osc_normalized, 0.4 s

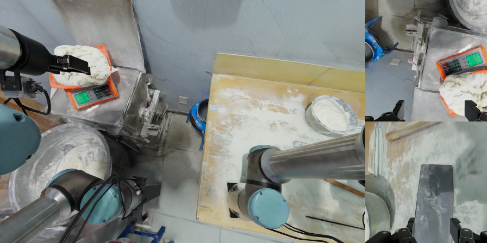R 153 -754 87, 47 -16 -87, -86 14 -49, 54. L 371 334 428, 48 1 -88, 0 100 2, 88. Camera 72 -2 767, 38 2 -92, 2 -100 -2

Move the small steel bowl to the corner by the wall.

[0.385, 0.093, 0.150, 0.028, -0.236, 0.035, -0.23, 0.000, 0.000, 0.000, 0.000, 0.000, 0.000, -1.00]
